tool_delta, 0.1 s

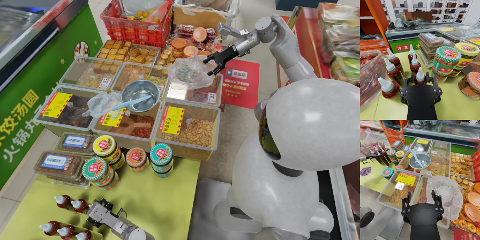R 131 592 667, -80 59 -12, -16 -1 99, 71. L -325 819 125, -83 35 43, 46 0 89, 41. Camera 992, 1 84 55, 100 -1 0

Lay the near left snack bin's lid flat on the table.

L502500494500500500501
